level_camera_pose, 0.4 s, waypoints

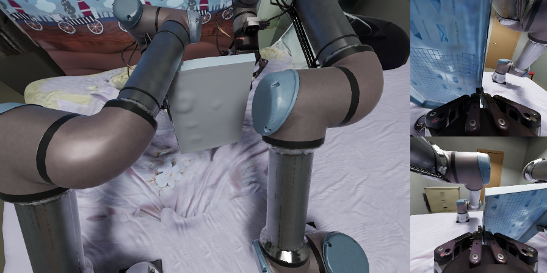R 136 458 380, 3 36 -93, -100 1 -3, 4. L -109 511 300, 28 38 -88, -93 -10 -34, 4. Camera 785, 0 91 41, 100 0 0
R534615345503536407400501497004 L473628325528538412407490466004

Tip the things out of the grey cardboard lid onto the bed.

R534610342503536407400500497000 L474623322528537412407490466000
